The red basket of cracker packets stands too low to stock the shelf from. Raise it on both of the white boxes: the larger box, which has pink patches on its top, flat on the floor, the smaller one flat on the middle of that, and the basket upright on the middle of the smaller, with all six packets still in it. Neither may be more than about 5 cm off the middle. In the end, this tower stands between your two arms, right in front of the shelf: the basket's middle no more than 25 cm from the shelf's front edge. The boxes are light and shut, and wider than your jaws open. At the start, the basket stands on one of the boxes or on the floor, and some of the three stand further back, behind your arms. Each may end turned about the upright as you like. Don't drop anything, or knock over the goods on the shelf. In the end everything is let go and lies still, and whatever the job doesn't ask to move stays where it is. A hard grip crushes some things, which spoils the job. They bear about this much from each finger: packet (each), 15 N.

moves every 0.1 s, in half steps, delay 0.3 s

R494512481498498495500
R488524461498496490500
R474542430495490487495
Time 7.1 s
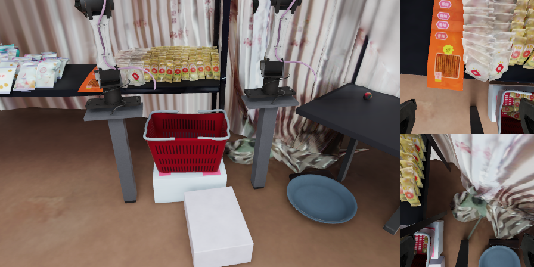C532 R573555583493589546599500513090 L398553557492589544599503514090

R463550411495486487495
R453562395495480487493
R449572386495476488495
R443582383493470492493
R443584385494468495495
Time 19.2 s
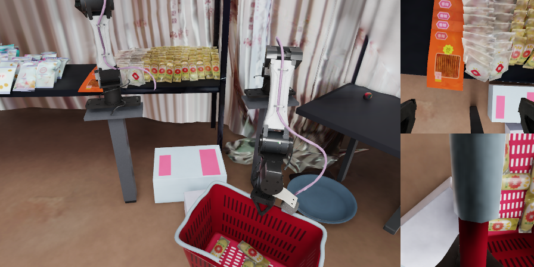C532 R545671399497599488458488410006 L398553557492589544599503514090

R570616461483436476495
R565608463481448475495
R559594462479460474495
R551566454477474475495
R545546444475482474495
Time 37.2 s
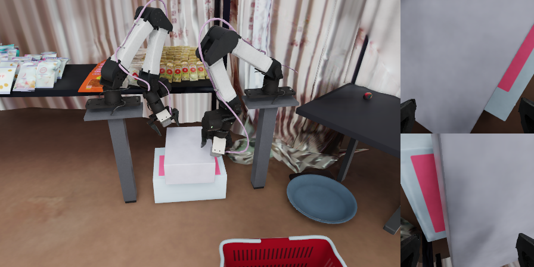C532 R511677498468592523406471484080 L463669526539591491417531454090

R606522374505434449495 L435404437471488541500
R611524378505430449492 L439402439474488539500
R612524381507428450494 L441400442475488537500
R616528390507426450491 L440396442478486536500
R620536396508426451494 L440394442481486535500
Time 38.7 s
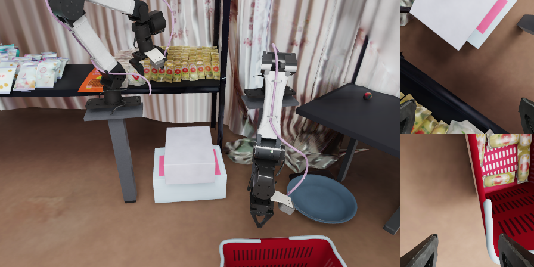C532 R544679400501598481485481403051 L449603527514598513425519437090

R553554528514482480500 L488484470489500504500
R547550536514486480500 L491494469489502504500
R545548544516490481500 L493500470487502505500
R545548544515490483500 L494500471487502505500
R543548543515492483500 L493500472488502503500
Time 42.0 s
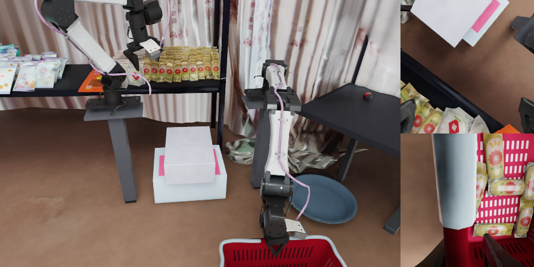C532 R558703390516597483506482402015 L446593522513598514427519435090

R497508501499500502495
R499508502
R499508502
R498492486493498501495
R498476468488498501495
R498454454484498501495
R495434442478498500495
R493432454482500500495
R493430465487500500495
R491438482493500501495
R488448497500502500495
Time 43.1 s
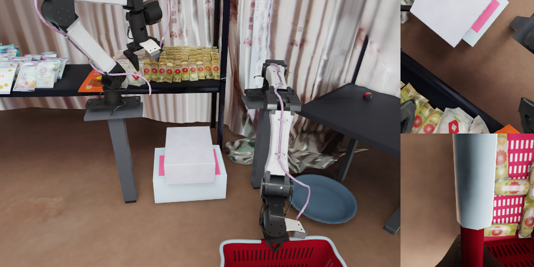C532 R558703391516597483505482402006 L446593522513598514427518435090

R488448488
R487448480
R488448479
R488448479
R488448479
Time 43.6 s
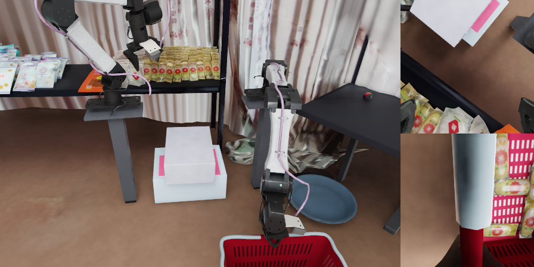C532 R558703394516598485505484401006 L446593522512598514427518435090

R488448479
R490450475
R493456470493500501495
R493466463488500501495
R493472459487500500495
R492478456484500501495
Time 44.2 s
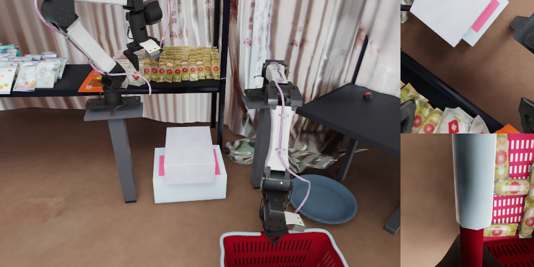C532 R558701397516598489505489401006 L446593522512598514427518435090

R492480456484500501495
R496482458485500499495
R498486463487500500495
R500490473489500499495
R502494483494500499495
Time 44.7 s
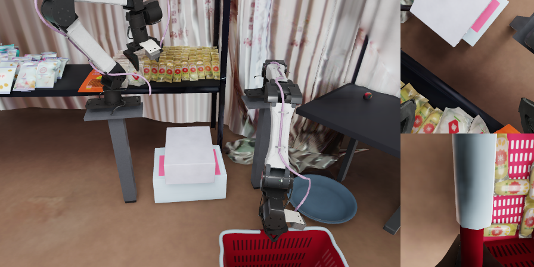C532 R558699397515598490505490401006 L446593522512598514427518435090

R503496490
R504498495
R504500500
R504502502
R503502504
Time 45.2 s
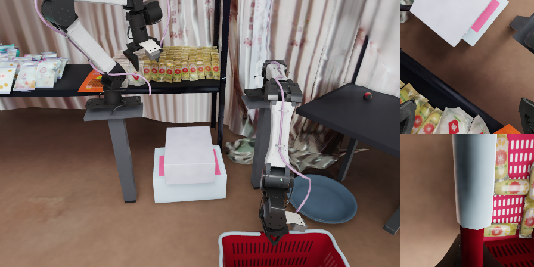C532 R557697392514598485505484401006 L446593522512598514427518435090

R503502504
R503502504
R503502504
R501502503
R501502503
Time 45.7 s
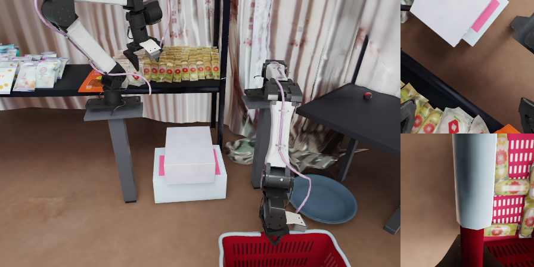C532 R557696392515598484505483402006 L446593522512598514427518435090

R493488505498504499495
R486474506496508500495
R476454517496514500495
R464436523495518502495
R452422534495524502495
R444414546494528504495
R440410564496532503495
R439410579498534504495
R444414593501534503495
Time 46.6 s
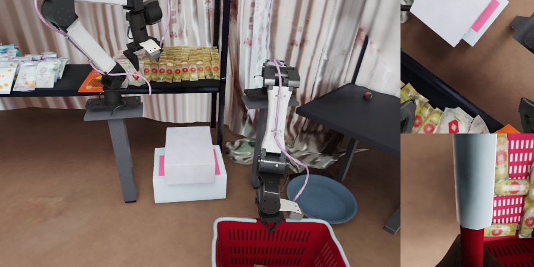C532 R554688397515598484497484401006 L446593522512598514427518435090

R446416602503536504495
R449420609505536503495
R451424614505536503495
R455428620507536504495
R460430627510538503495
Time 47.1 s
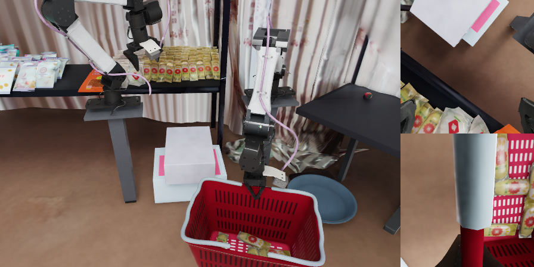C532 R542664415512597480474483405006 L446593522512598514427518435090

R468434634511538501495
R474440641513538502495
R478446645513540500495
R481452649513542500495
R481464649513544502495
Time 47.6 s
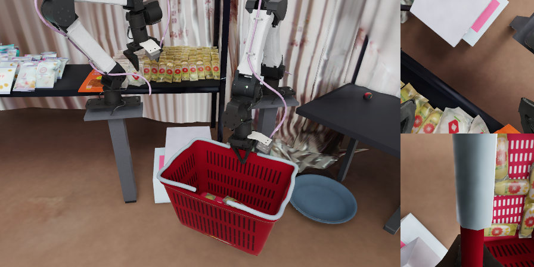C532 R532644436506597476451482415006 L446593522512598514427518435090

R481474649511546501495
R480496650511546501495
R479510652512548499495
R478524650512548497495
R476530644512546497495
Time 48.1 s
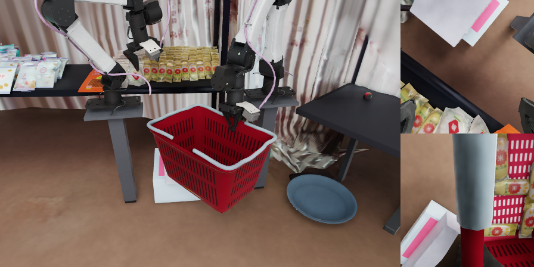C532 R526630462497596473427479434006 L446593522512598514427518435090

R472532635512544497495
R466532628510542498495
R462534624508542502495
R461540621507542504495
R475554597506532501495
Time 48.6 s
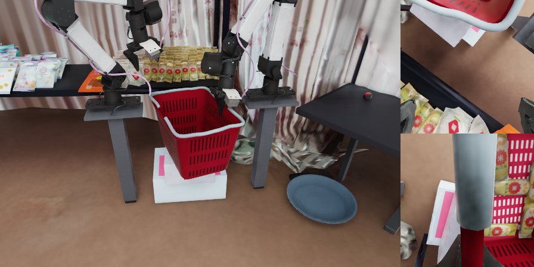C532 R519630488488596476409480464006 L446593522512598514427518435090

R489568573506522496495
R509570536506508492495
R522568513504498491495
R527560504504494491495
R528552502504494491495
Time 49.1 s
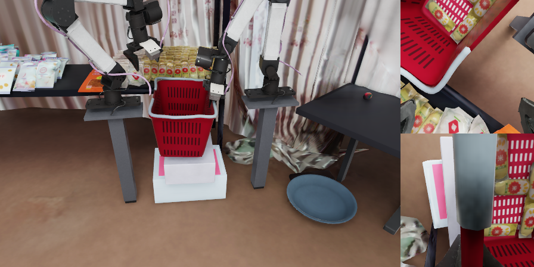C532 R509634511478596483403477497006 L446593522512598514427518435090

R525544503504494491495
R525540503504496491495
R525536503504496491495
R526534502504496491495
R528532502503496490495
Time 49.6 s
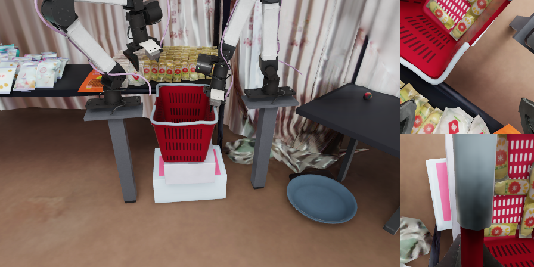C532 R511640512480597484402479496006 L446593522512598514427518435090

R530530503503496490495
R530532501503496488495
R530532501503496488495
R530526503503498488495
R523516502504498493495
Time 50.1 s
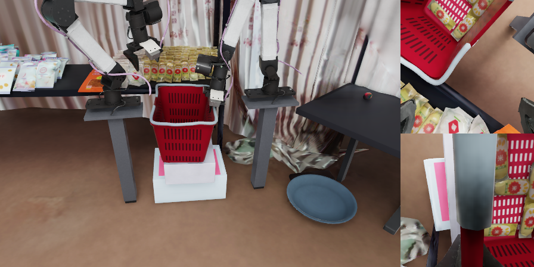C532 R510640512479596484402478496006 L446593522512598514427518435090

R523516502504500493495
R522516504504500493495
R516510503503500495540
R512504503502500496540
R514502503501500494532
R526500502499502488507
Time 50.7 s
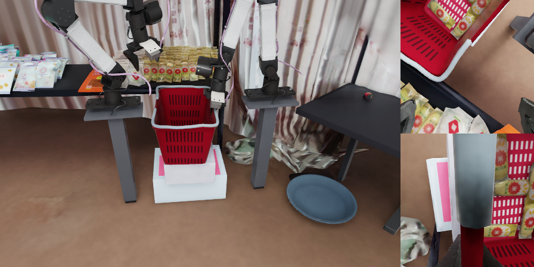C532 R511642512481597484402480495006 L446593522512598514427518435090

R552492503498502477500
R576484504499500466500
R589470505499500462500
R599462506500500460500
R594448508499502462500
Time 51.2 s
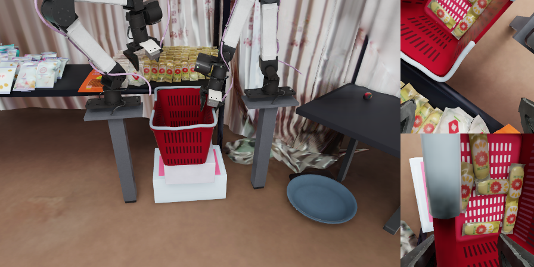C532 R506639512472595483405471493049 L446593522512598514427518435090

R587440509499502466500
R577438511500502469500
R575442510499502470500
R572454508499502470500
R568464507498502472500
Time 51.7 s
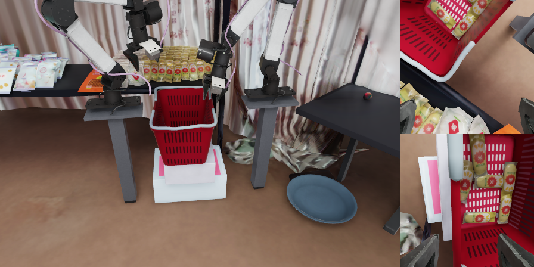C532 R509627513473595483404472493049 L446593522512598514427518435090

R560476505499502475500
R551482505498502477500
R550496502499502475500
R548506501499504475500
R552512499499502475500
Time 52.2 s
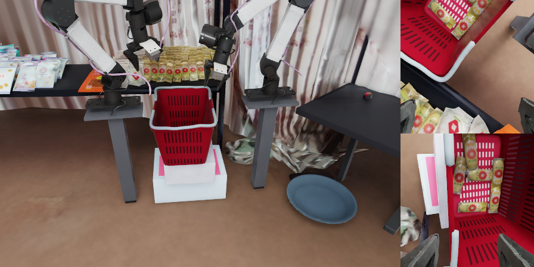C532 R510613516470594484405469493049 L446593522512598514427518435090

R549514500499504475500
R549514500499504475500
R547514499499504475500
R545512500500502478500
R538510501499502479500
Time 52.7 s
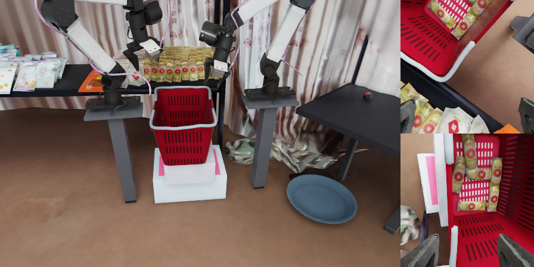C532 R510611516471594484405469493049 L446593522512598514427518435090

R530508501501502485500
R521508502501502489500
R513506502501502494500
R506504501
R504502502
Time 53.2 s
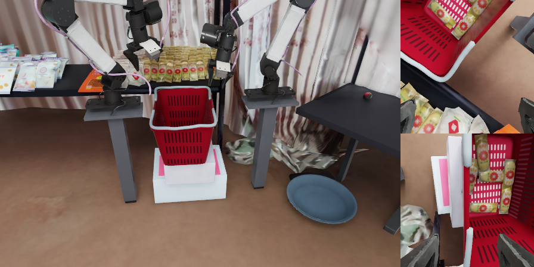C532 R515613516478596483403477494049 L446593522512598514427518435090

hold
hold
hold
hold
hold
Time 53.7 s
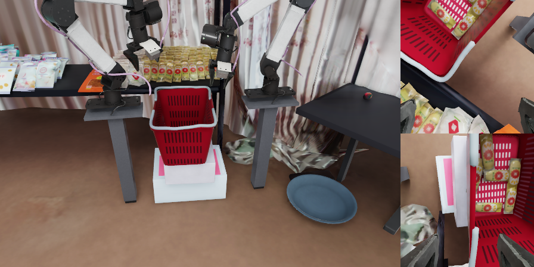C532 R516613516480597483402479494049 L446593522512598514427518435090

hold
hold
hold
hold
hold
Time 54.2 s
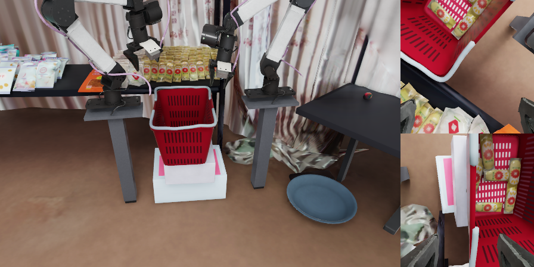C532 R516613516480597483402479494049 L446593522512598514427518435090

hold
hold
hold
hold
hold
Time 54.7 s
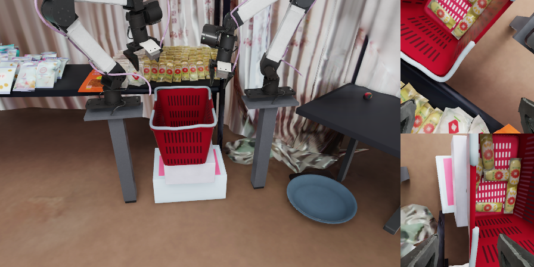C532 R516613516480597483402479494049 L446593522512598514427518435090

done
